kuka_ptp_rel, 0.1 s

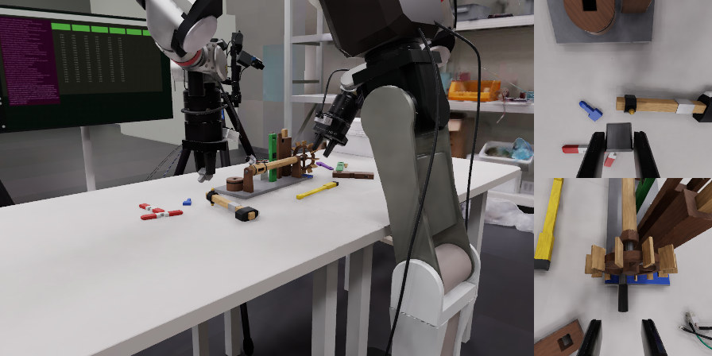R joints -17 -49 25 -87 98 -50 -12, 282 -212 79, 14 56 -81, 96 12 24, 37. L joints -30 53 -42 -105 -136 -74 -53, 258 250 95, 0 -1 -100, -99 -11 0, 26. Camera -592 821 316, 72 -66 -24, -68 -74 0

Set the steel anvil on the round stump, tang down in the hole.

R: GRIP(36.3)
L: PTP_REL {A1 1.26, A2 -0.27, A3 2.13, A4 2.22, A5 5.88, A6 5.89, A7 5.19}
L: GRIP(13.8)
